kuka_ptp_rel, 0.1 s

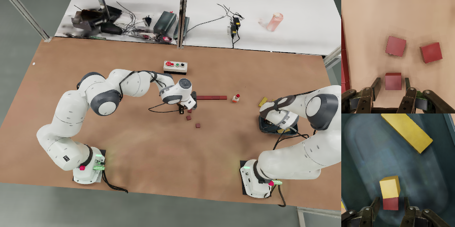R joints -4 8 -10 -164 17 179 84, 362 -647 20, 11 -5 -99, -91 40 -12, 47. L joints -40 46 -19 -95 22 136 17, 388 -35 12, 0 0 -100, -100 -9 0, 47. Camera -141 14 1178, 39 1 -92, 8 -100 2

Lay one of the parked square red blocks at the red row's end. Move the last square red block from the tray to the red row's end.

R: PTP_REL {A1 0.24, A2 -0.25, A3 -0.36, A4 -0.03, A5 -0.18, A6 -0.18, A7 0.05}
R: GRIP(47.6)
L: GRIP(46.7)
